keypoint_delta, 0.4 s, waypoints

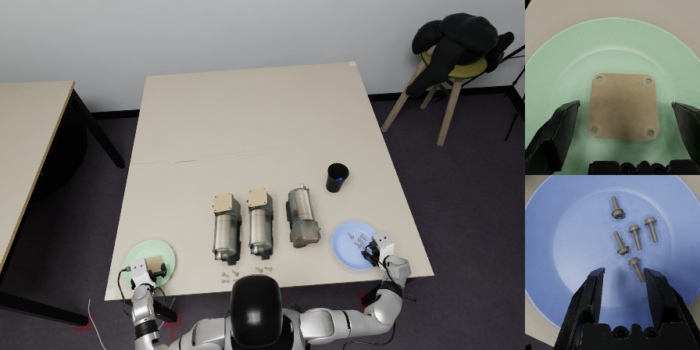R 357 1129 365, -29 77 58, 91 2 42, 34. L -419 1136 310, -18 63 75, 97 -1 24, 81. Camera 1174, -2 85 52, 100 2 0

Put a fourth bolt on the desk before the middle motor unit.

R507499500501502500510500502 L500500500504499502496499500
